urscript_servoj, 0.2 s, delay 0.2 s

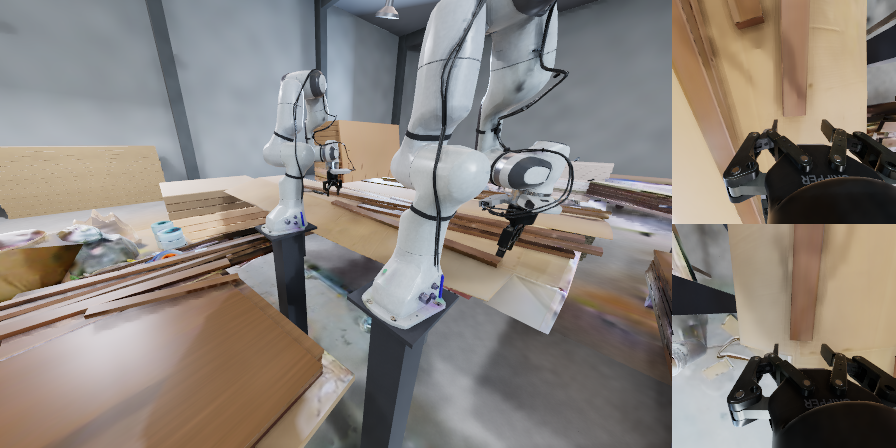R joints -26 0 6 -160 12 158 61, 353 -453 393, 0 9 -100, 100 -5 -1, 76. L joints 23 11 2 -142 -8 150 -54, 421 523 394, -2 -9 -100, -100 9 1, 77. Camera -492 -571 737, 61 71 -36, 76 -65 1
servoj([-0.4600, -0.0063, 0.1132, -2.7873, 0.2008, 2.7512, 1.0679]) # right
rq_move(36) # right
servoj([0.4040, 0.2002, 0.0416, -2.4700, -0.1411, 2.6094, -0.9359]) # left
rq_move(34) # left

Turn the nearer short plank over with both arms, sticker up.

servoj([-0.4597, 0.0239, 0.1155, -2.7759, 0.2189, 2.7765, 1.0663]) # right
rq_move(35) # right
servoj([0.4100, 0.2266, 0.0363, -2.4565, -0.1647, 2.6283, -0.9277]) # left
rq_move(35) # left
